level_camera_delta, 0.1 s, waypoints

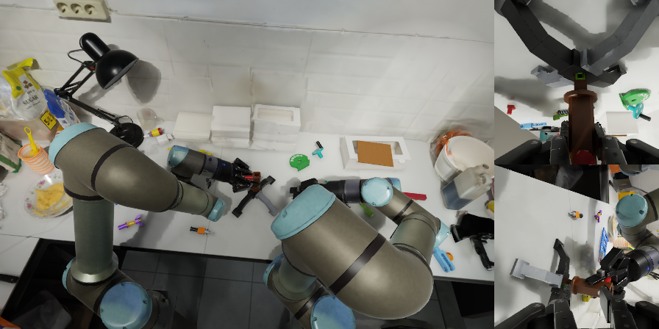R 181 883 477, -87 44 20, -43 -90 10, 34. L 46 924 552, 87 50 2, -3 0 100, 29. Camera 1053, 1 83 56, 100 -2 0

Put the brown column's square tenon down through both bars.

R499500499501500500499 L499503500500500499471
